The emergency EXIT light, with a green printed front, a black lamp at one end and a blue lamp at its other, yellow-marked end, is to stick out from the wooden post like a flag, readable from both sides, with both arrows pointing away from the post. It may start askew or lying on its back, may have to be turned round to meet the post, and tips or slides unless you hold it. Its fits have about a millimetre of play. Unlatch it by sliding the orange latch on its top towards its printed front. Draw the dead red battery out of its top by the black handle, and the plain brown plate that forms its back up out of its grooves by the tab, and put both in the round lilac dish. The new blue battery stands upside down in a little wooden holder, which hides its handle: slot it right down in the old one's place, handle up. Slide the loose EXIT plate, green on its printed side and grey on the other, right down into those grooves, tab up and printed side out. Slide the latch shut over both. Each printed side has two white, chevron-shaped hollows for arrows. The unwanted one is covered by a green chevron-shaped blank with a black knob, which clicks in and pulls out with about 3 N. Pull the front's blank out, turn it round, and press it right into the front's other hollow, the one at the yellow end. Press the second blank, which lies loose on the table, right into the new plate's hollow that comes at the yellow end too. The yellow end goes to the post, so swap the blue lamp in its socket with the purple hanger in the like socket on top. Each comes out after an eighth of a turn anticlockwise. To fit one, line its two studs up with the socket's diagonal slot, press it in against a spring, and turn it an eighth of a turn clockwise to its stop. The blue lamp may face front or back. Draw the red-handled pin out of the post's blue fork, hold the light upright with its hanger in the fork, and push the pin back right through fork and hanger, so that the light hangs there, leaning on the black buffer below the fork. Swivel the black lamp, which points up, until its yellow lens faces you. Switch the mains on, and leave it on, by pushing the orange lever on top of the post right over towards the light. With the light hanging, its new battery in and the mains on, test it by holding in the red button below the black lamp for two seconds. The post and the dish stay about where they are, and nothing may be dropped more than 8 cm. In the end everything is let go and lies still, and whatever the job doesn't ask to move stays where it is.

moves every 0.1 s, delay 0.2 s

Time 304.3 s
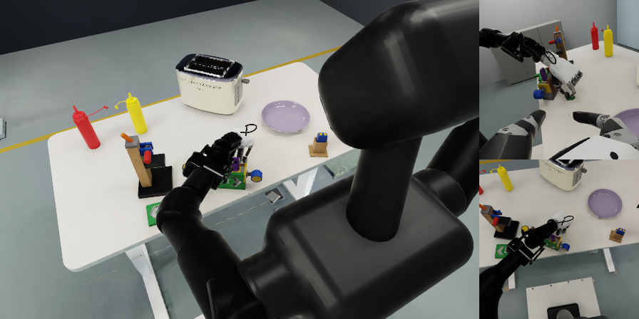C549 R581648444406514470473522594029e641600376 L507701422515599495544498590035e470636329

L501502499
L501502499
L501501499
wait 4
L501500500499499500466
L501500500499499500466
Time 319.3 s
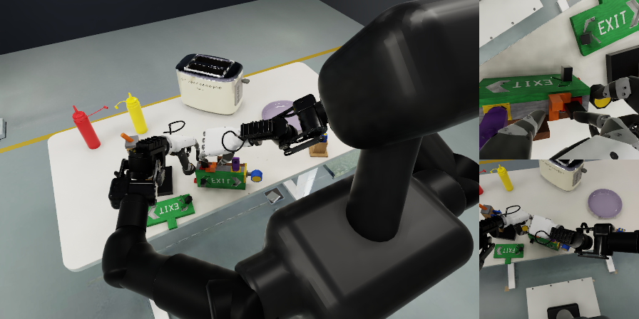C549 R484671397473596497404473504030e579603390 L470684402548587492520498598028e450638305

R498516501500502499500 L500500500500500500540
R498517500 L500500500500500500519
R497513499 L500500500500500500505
R498507500
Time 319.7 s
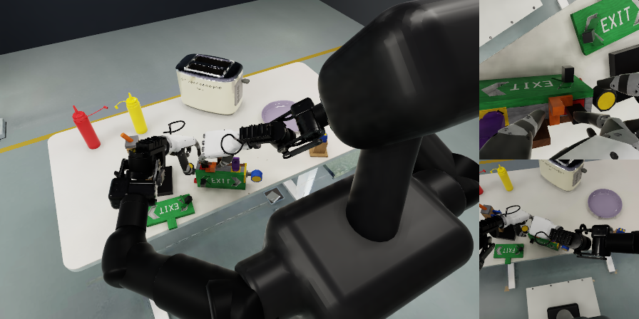C549 R483674397474596498404474505030e577605390 L470684402548587492520498598064e449638305

R499502500
L505507500
L510514501500502500500
L512517499
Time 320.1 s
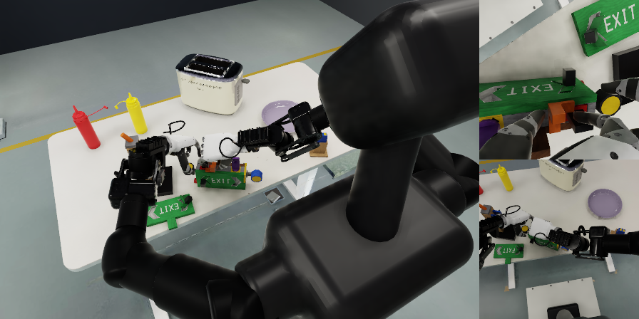C549 R483677397474597498404474506030e576607390 L470684403548587493519497598065e450638305

L509514498
L505509499
Re503504502 L503504499
Re503504502 L501502499
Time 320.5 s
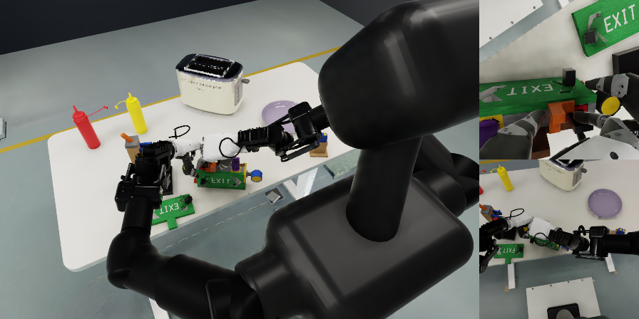C549 R483677397474597498404474505030e576607390 L473689403548587492521498598065e451640305

L501502499
L501502499
L501502499
hold
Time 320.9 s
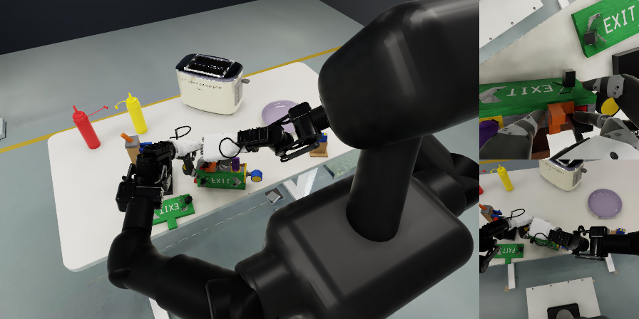C549 R483677397474597498404474506030e576608390 L473689403548587492521498598065e451640305

hold
R500500499500500500467 L501500500500500500460
R500500499500500500467 L501500500500500500460
R500500499499499500493 L500500500500500500460
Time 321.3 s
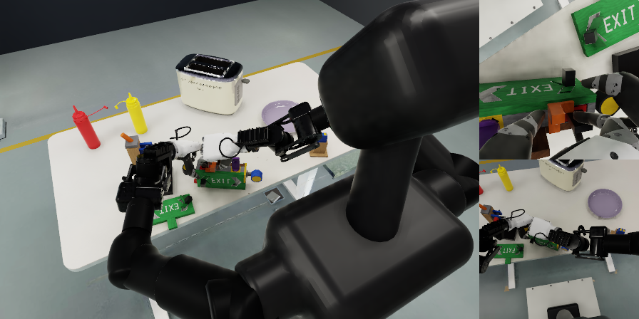C549 R483677397474597498403475505013e577608390 L474689402548587491522498598048e451640305

R500500499499499500492 L500500500500500500461
R500500500500500501492 L500500500500500500461
L500500500500500500461
hold
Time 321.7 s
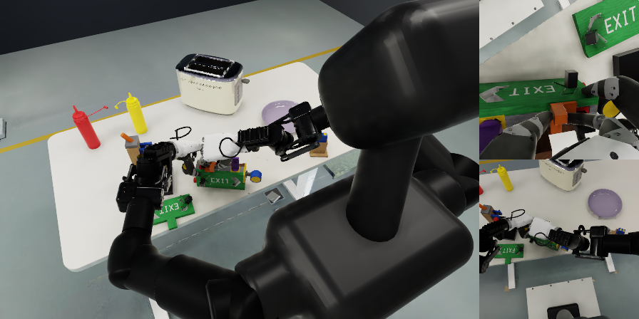C549 R483677397474597498403474505014e577608390 L474689402548587491522498598046e451640305

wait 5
R500500497
R499500493
R499500491
R499500491
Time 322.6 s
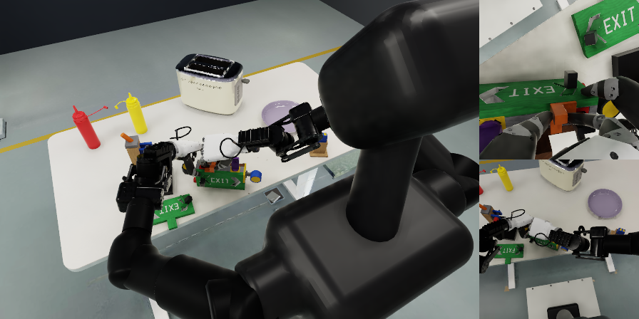C549 R483677396473596498404474505014e577608390 L474689402548587491522498598046e451640305

R499500491
R499500490
R500500492
R499500493
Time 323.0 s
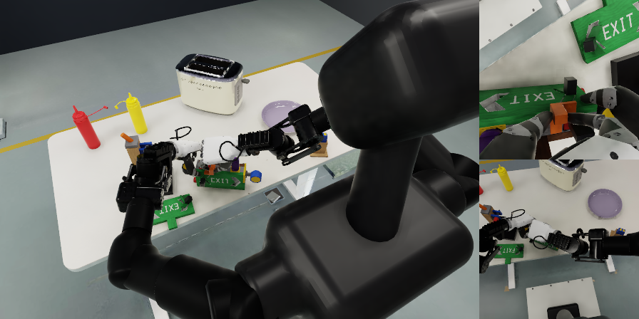C549 R483677394473596498404474506014e576608390 L474689402548587491522498598046e451640305

R499500493
R499500493
R499500493
R499500493
R499500493
R499500493
R499500493
R499500493
R499500493
R499500493
R499500493
R498500497499498499525
R498500501499498499525
R498499501500499500513
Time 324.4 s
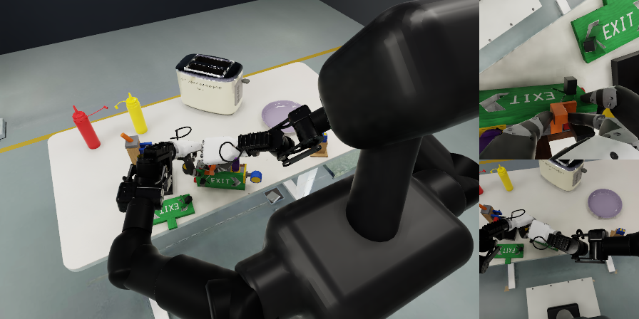C549 R483677394474596498404474506014e576608390 L474689402548587491522498598046e451640305

R500499503500501500505
R501495501
R503491500
R507482499499500500500
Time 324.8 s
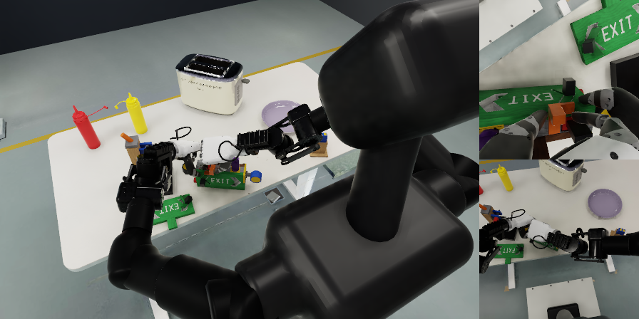C549 R482677394474596497404474505026e576607390 L474690402548587491522498598046e451640305

R511476498498501500500
R521477496491505501500
R530481493485508502500
R539484496480510500500e547499508
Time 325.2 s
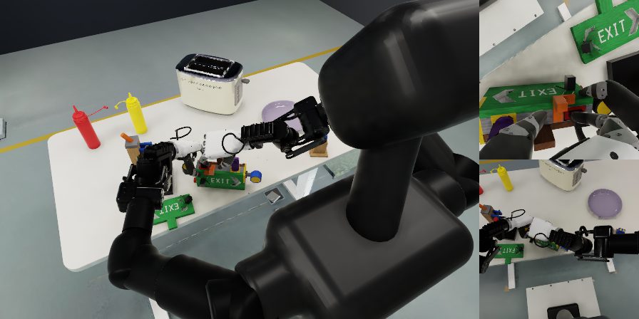C549 R486670393473596493404474508026e582603391 L474690402548587491521498598046e451640305

R544486497476512499500e551501505
R545489501475513498500
R545491504476512496500
R541494507476512494500
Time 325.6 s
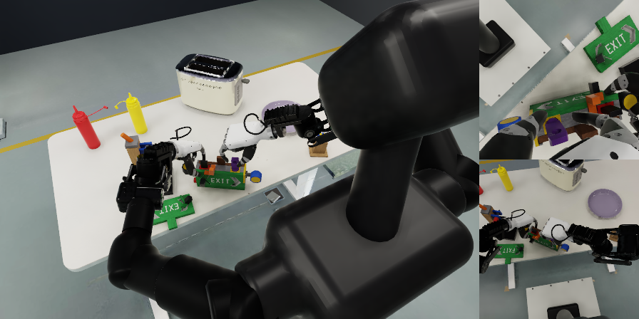C549 R502663391470590467407480530026e599602393 L474690402548587491521498598046e451640305

R539497508476512493500
R535500511477512492500
R532502512477512491500
R528504512477512491500
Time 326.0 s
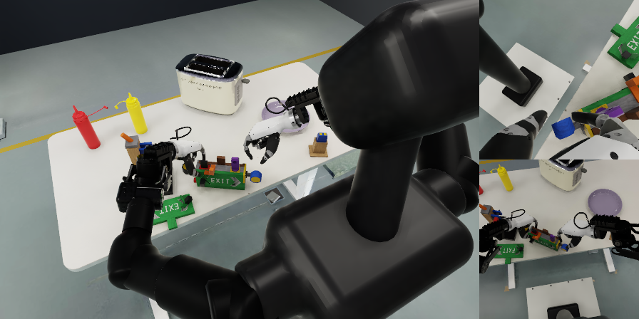C549 R519662392470575442413504549026e613600392 L474690402548587491522498598046e451640305

R525506512477512490500
R521508512477512489500
R518510511478512488500
R514512510478513488500
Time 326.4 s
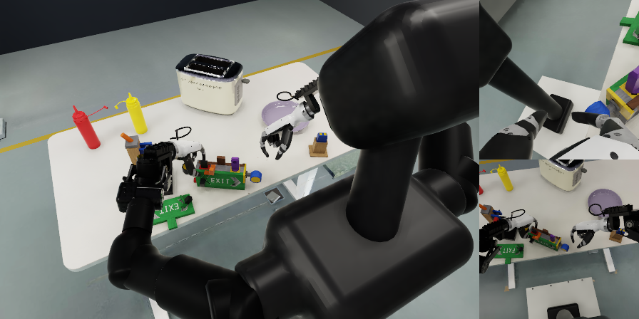C549 R531664397466553422427538557026e616601391 L474690402548587491522498598046e451640305

R510512509478513488500e486512505
R506513508479514488500
R502514507479514488500
R500516505480515488500
